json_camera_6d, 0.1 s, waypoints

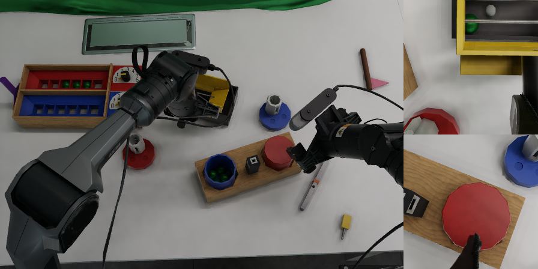R 211 9 782, -27 -1 96, 76 -61 21, 83. L -33 -46 834, 6 22 97, 96 27 -12, 17. Camera 858, -4 -39 -92
{"right": {"position": [0.211, 0.009, 0.782], "rotation": [-0.588, -0.790, -0.173, 0.762, -0.613, 0.208], "gripper": 0.083}, "left": {"position": [-0.033, -0.046, 0.834], "rotation": [0.284, -0.939, 0.192, 0.957, 0.266, -0.118], "gripper": 0.017}}

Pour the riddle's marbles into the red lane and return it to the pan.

{"right": {"position": [0.211, 0.009, 0.782], "rotation": [-0.594, -0.785, -0.177, 0.755, -0.620, 0.212], "gripper": 0.084}, "left": {"position": [-0.023, -0.049, 0.840], "rotation": [0.293, -0.943, 0.158, 0.952, 0.271, -0.143], "gripper": 0.002}}
